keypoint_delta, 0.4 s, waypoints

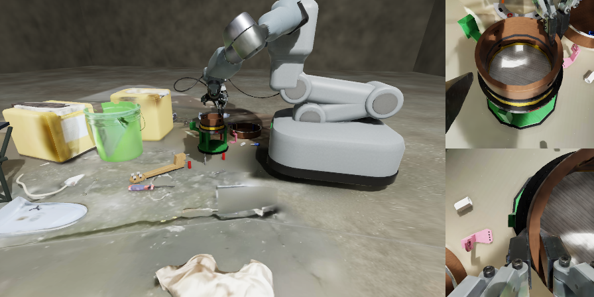R -5 396 1411, 12 97 -23, -91 2 -41, 10. L -47 297 1296, -3 64 77, 100 0 4, 100. Camera 603, 0 40 92, 100 0 0

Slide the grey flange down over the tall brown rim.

R500500500511501504487501494 L500500500504500501495500500
